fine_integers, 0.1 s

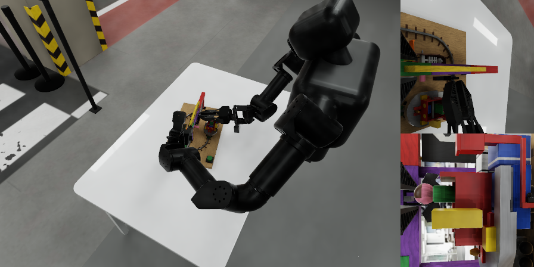R 492 -45 124, 92 26 -28, -27 96 0, 18. L 480 110 191, 24 -83 -50, -96 -27 -1, 18. Camera 49 745 1082, 31 -55 -78, -87 -50 0
49153,-4474,12354,-2515,18432,1911,1779,48003,10955,19131,18317,-14027,10633,1753

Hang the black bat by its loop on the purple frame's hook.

49012,-4398,11944,-2452,18435,1873,0,48007,10953,19108,18321,-14029,10654,1838
